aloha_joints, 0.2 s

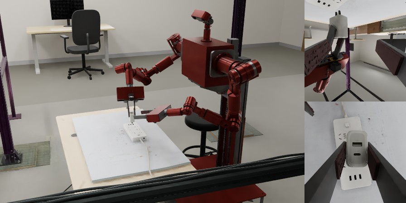R joints 149 -85 -120 -72 57 98 -40, 435 -76 119, 10 52 -85, 98 -18 1, 27. L joints -71 -109 134 -119 1 44 -153, 413 9 149, 66 -71 -25, 73 68 0, 75. Camera 938 1679 870, -32 -88 -34, -94 34 0
[-1.241, -1.896, 2.333, -2.081, 0.010, 0.764, -2.675, 0.80, 2.600, -1.476, -2.088, -1.255, 0.989, 1.713, -0.698, 0.29]

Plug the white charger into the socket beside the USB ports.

[-1.241, -1.896, 2.333, -2.081, 0.010, 0.764, -2.676, 0.81, 2.621, -1.458, -2.101, -1.153, 1.066, 1.712, -0.880, 0.00]
